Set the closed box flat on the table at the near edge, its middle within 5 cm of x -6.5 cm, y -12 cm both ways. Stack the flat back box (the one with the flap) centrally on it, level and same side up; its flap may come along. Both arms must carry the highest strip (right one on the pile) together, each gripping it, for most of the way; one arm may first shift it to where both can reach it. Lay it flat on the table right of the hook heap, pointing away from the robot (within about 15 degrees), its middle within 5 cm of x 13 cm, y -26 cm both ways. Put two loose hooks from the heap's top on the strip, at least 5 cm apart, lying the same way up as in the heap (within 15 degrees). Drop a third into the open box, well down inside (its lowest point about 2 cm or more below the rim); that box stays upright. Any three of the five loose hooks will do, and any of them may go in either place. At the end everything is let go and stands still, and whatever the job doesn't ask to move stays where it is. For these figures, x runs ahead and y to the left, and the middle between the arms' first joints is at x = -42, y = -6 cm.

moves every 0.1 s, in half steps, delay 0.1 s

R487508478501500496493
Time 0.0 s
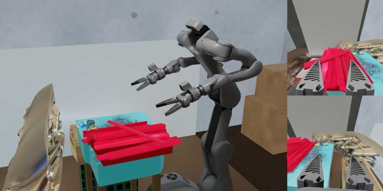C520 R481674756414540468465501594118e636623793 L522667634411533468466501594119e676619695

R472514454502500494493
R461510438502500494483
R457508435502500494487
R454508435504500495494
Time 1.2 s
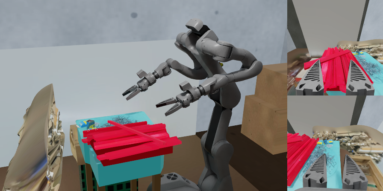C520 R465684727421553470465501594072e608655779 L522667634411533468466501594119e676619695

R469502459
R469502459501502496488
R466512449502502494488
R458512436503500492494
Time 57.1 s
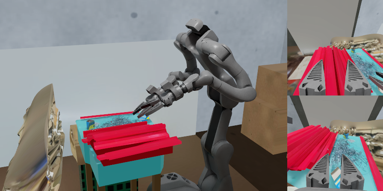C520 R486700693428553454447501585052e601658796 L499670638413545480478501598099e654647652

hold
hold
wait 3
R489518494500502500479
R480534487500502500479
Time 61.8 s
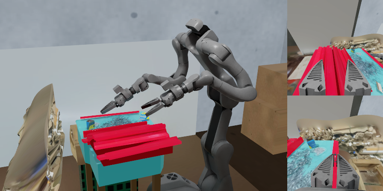C520 R425708722419553475471501596013e569668778 L499671639413545481479501598099e654647652

R494504498
R496502499
hold
R498496499
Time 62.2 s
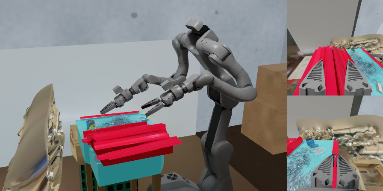C520 R425708722419553475471501596013e570668777 L499671639413545481479501598099e654647652

R498496499
hold
R498498499
R498498499
R498498499
hold
R498498499500500500517
R498498499500500500517
R498498499500500500516
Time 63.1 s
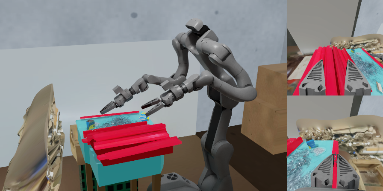C520 R425708722419553475471501596026e570668777 L499671639413545481479501598099e654647652

hold
hold
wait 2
R506474499
R514452501
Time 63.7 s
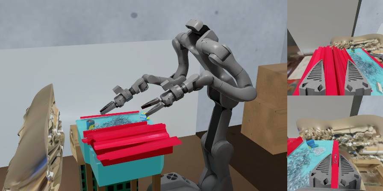C520 R425707722419553475471501596028e570668778 L499671639413545481479501598099e654647652

R528448493500490500500
R542458484500482497500
R554484475504472495500
R560502467504466495500
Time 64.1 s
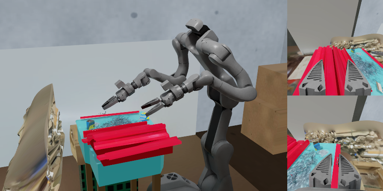C520 R432697718422553466461501592028e569668782 L499671639413545481479501598099e654647652

R560512467506462495500
R560514467506462495500
R560512467506464495500
R561512466505464494500
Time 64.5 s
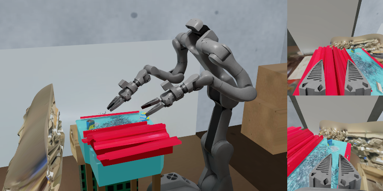C520 R443698711435557449438500579028e565667795 L499671639413545481479501598099e654647652

R561510466505462494511
R552506471505464496511
R528502483503478500506
R524502481503482500508
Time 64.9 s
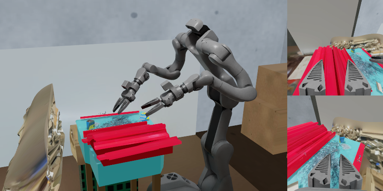C520 R453700705450560438423500563038e560664804 L499671639413545481479501598099e654647652

R534504475501480498507
R530502477501480498500
R523502482501484498500
R514500488501490498500
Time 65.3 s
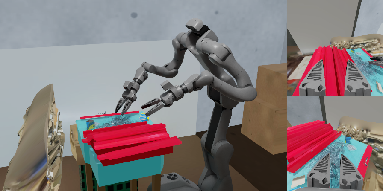C520 R458700702458562433415500553044e556662808 L499671639413545481479501598099e654647652

R514500488501492498505
R517502488500492497505
R516506492500492497500e486490515
R513504492501492498500e486490515
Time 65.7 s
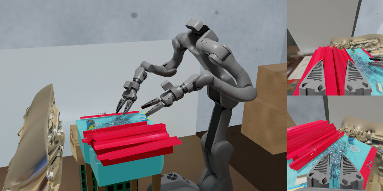C520 R461700700462562431413501549048e554661810 L499671639413545481479501598099e654647652

R509502492500492500500
R510500490500492500500
R512502491500494500500
R508500493
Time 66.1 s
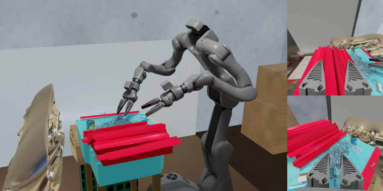C520 R462701699465563430411501546048e552660811 L499671639413545481479501598099e654647652

R506500495
R505500496
R505500496
R505500496
R505500496
R504500495
R504502495
R502502497
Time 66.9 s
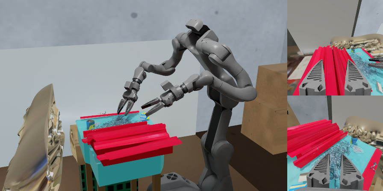C520 R463701698465563430411501545048e552660812 L499671639413545481479501598099e654647652

hold
hold
hold
R496516489500500500483
R490530477500500500483
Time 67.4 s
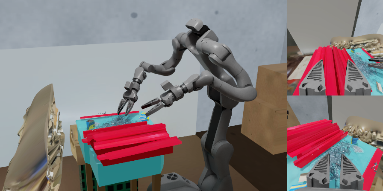C520 R463702697466563430410501544040e551660811 L499671639413545481479501598099e654647652

R480540473500502500492
R477540470
R480532477
R483522482
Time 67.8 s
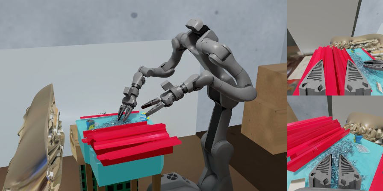C520 R461711692466563430411502545030e550661807 L499671639413545481479501598099e654647652

R489510492
R492500497
R496500499500500500469
R497500500500500500469
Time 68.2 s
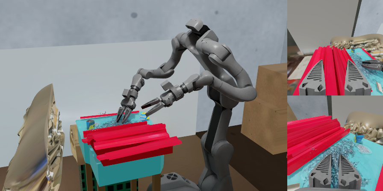C520 R459712691466563430411502545012e549662806 L499671639413545481479501598099e654647652

R500500500500500500487
R500500500500500500491
R500500500500500500491
R500500500500500500491
R499474502
R499450504500502500491
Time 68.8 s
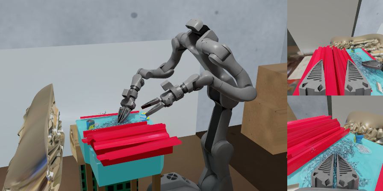C520 R460711691466563430411502545009e550662805 L499671639413545481479501598099e654647652

R493444522500514500491
R495454536500522500491
R506482552500530497491
R507500563500536497491
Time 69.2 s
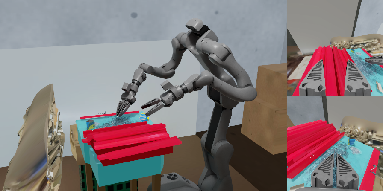C520 R456700697455562435418500557009e555664803 L499671639413545481479501598099e654647652

R509510567500538497491
R508510569500538497491
R504508571501538496491
R503508572501540496491
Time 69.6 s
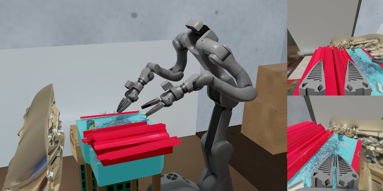C520 R456700710440562449436501577009e570666797 L499671639413545481479501598099e654647652

R500506573500540497491
R503506572500540497491e569494465
R505508546500524497491e538494486
R505508534498520499491
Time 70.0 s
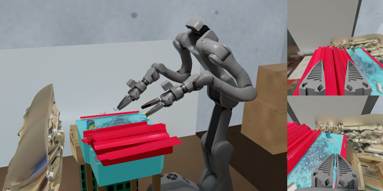C520 R456701723430562465456501590009e582666789 L499671639413545481479501598099e654647652

R500508543498524499491
R503508540498522499491
R504516525498514499491
R504522515501508498491
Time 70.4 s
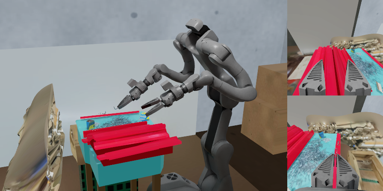C520 R455701729426562474468502595009e587665786 L499671639413545481479501598099e654647652

R504526515501506498491
R503520512501506498491
R504516511
R505514506e503498512
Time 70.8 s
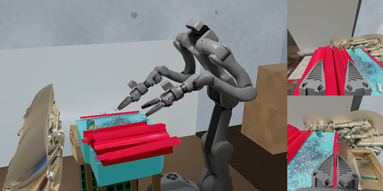C520 R455705731425562477471501596009e589664786 L499671639413545481479501598099e654647652

R504514505e504498515
R505516504
R506518502
R507518500
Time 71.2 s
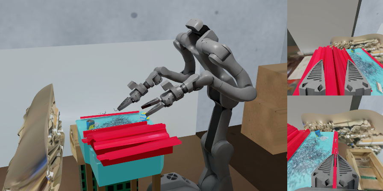C520 R454707731425562477472501596009e589664787 L499671639413545481479501598099e654647652

R506512499
R503508502
R503506502
R503504502
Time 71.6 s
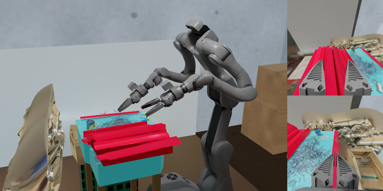C520 R455708731426563477471501596009e590664787 L499671639413545481479501598099e654647652

R503504502
R502504504
R502504504
R502504504
R502504504
R502504504
R502502504
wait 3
R502502501500502500521
R502500501500502500521
R501500498500500500518
hold
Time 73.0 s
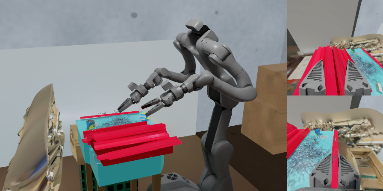C520 R455708732425563478472501596028e590664787 L499671639413545481479501598099e654647652

hold
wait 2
R506474499
R513448500
R505444486501488496500
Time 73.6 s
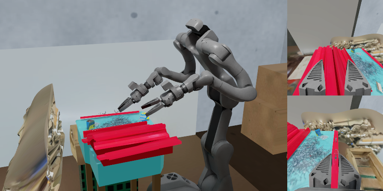C520 R457704731426563477471501596029e587665787 L499671639413545481479501598099e654647652

R492450474502480494500
R474464455506472492500
R465478443507466490500
R451482453510464493500
